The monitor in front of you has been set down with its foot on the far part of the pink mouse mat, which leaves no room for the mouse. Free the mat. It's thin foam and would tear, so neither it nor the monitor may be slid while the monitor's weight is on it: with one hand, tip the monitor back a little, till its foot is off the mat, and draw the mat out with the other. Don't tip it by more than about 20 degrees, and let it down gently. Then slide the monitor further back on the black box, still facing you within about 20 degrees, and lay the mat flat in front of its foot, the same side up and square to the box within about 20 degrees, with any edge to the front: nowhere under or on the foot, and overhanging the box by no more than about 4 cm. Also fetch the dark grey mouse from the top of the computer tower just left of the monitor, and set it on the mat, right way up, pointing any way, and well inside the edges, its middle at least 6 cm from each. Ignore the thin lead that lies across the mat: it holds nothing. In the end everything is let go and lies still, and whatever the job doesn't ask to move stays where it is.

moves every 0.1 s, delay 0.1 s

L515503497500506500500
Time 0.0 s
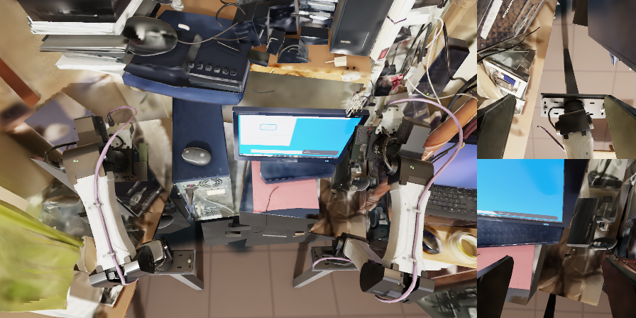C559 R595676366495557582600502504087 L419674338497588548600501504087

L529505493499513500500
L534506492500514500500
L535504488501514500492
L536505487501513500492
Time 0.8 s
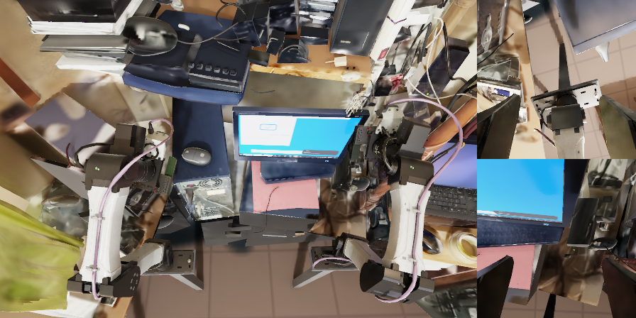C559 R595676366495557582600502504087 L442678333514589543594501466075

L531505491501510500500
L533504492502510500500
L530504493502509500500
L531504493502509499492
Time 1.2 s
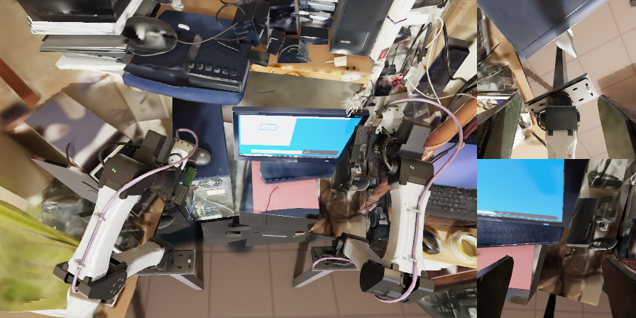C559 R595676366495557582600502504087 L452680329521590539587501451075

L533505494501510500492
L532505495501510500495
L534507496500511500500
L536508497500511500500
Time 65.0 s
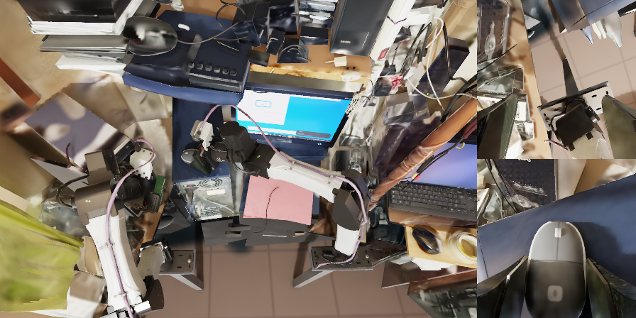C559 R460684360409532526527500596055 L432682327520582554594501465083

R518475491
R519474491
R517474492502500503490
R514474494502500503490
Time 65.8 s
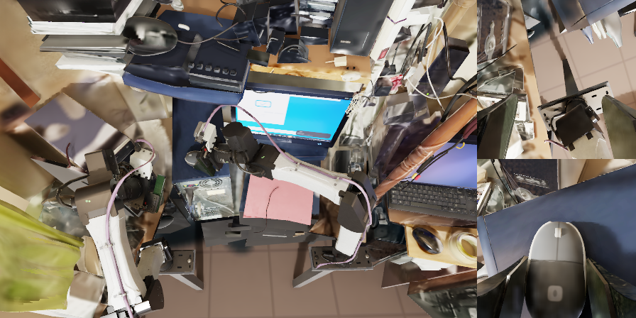C559 R463684358410535525527500596055 L432682327520582554594501465083

R508475497502500504490
R505481499502500504490
R502491500
hold
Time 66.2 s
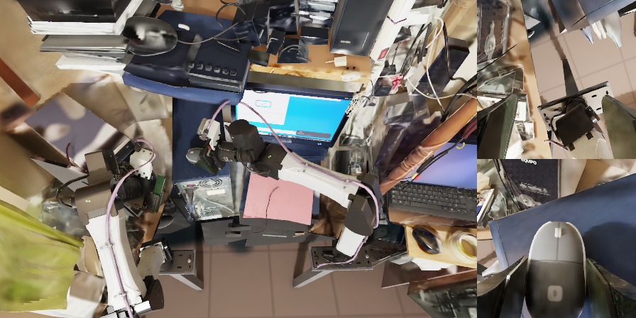C559 R465677357409531526527499596055 L432682327520582554594501465083

R498502500
R498502500
R498502500
R498502500
R498502500
R498502500
R498502501
R498502501
R498502501
R498502501
R498502501
R499501501
R499501501
R499501501
R498501500
R499501500
R514502501
R529502501
R543500500
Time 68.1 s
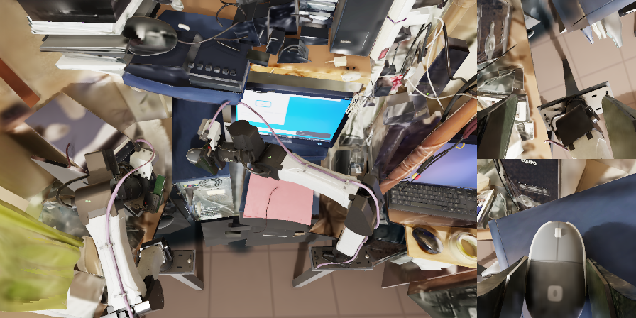C559 R467683357410534526528500596055 L432682327520582554594501465083

R537482499502499503490
R539475497503498504490
R540479494503497503490
R548487494502497502490
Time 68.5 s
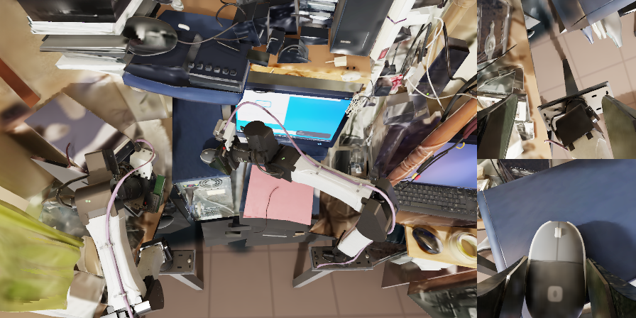C559 R477681358410533528530500596055 L432682327520582554594501465083

R538486494502497502490
R537487493502496502490
R539491491501495501490
R547497491500496500490
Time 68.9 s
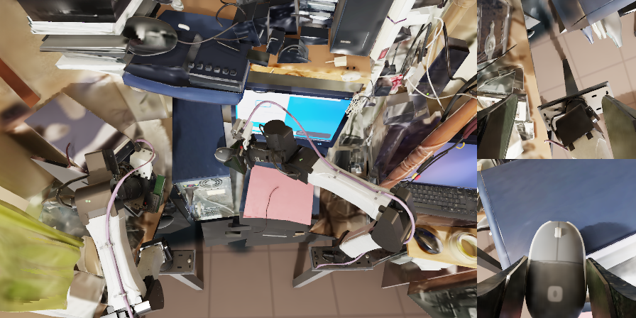C559 R490680359409531528530500595055 L432682327520582554594501465083

R549502492501496500490
R546508489501495500490
R540512488500495499490
R533519490500494500490
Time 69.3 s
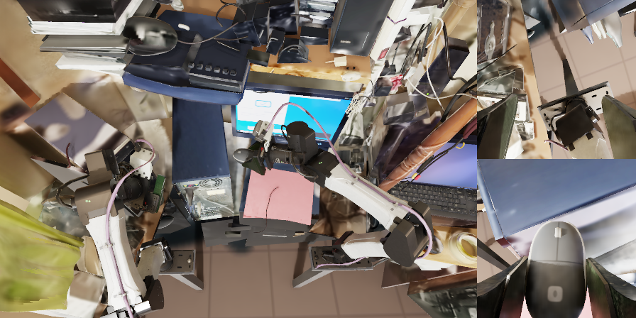C559 R505684359410531530531500595055 L432682327520582554594501465083

R529523491501494500490
R527526492501494501490
R524524494503494502490
R521521495505494504490
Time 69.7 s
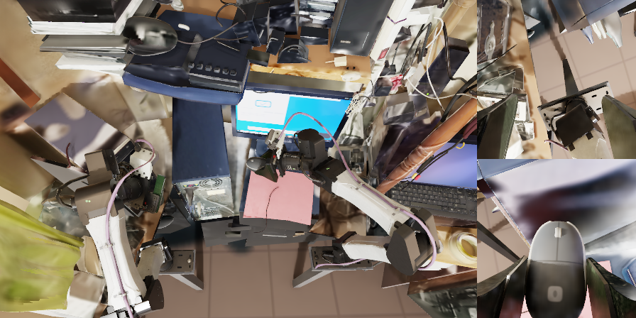C559 R515697359411535528531504595055 L432682327520582554594501465083

R519521496506494505490
R512511496506494505490
R511510497506494505490
R512512499506494504490
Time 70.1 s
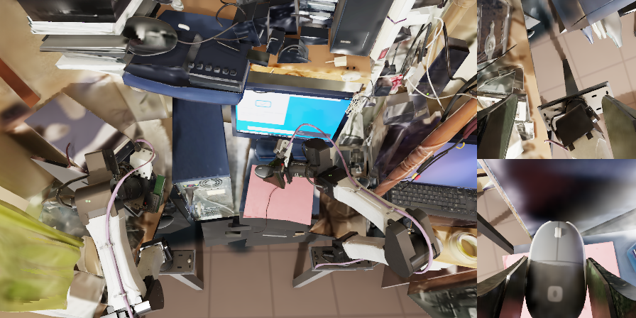C559 R520707358410535527530504595055 L432682327520582554594501465083

R517524499505494503490
R513520498503495502490
R512523497503494502490
R512524498503494503490
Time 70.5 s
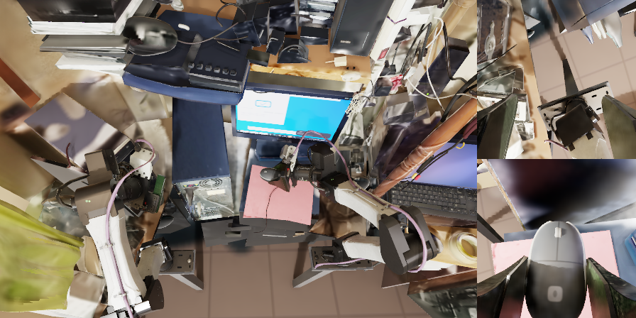C559 R525715359410533527529502596055 L432682327520582554594501465083

R517531499503494503490
R513524498502495502490
R510522497503494503490
R508522498505494503490
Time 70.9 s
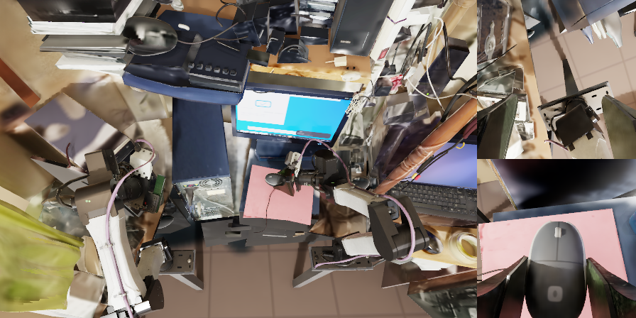C559 R531726360410533526529502596055 L432682327520582554594501465083

R509526497503494503490
R507526496502495502490
R502519497504495503490
R500515497504495503490
